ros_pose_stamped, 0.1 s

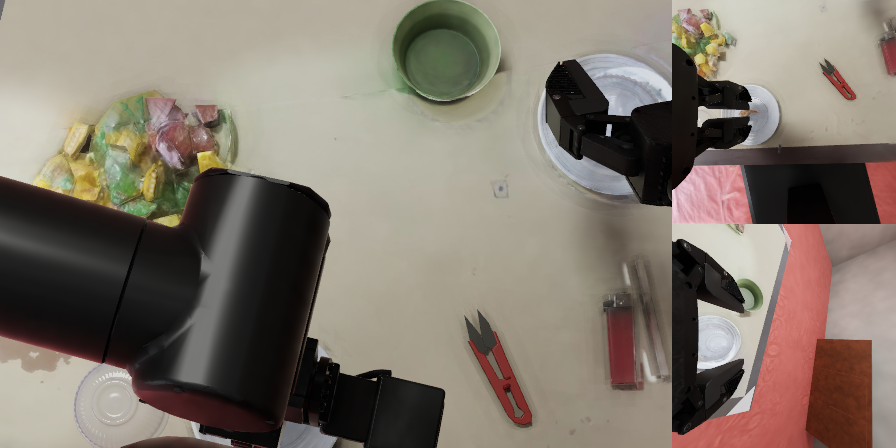R 477 -226 125, 81 12 -58, 14 -99 0, 82. L 219 60 34, 2 0 -100, -97 25 -2, 12. Camera 150 6 887, 24 -1 -97, -2 -100 0
right_pose: {position: {x: 0.4766, y: -0.2255, z: 0.1255}, orientation: {x: -0.887, y: -0.063, z: -0.457, w: 0.035}}
right_gripper: {position: 0.0824}
left_pose: {position: {x: 0.2190, y: 0.0604, z: 0.0343}, orientation: {x: -0.614, y: 0.789, z: -0.006, w: 0.005}}
left_gripper: {position: 0.0123}

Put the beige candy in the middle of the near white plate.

left_pose: {position: {x: 0.2162, y: 0.0631, z: 0.0225}, orientation: {x: -0.614, y: 0.789, z: -0.003, w: 0.003}}
left_gripper: {position: 0.0051}
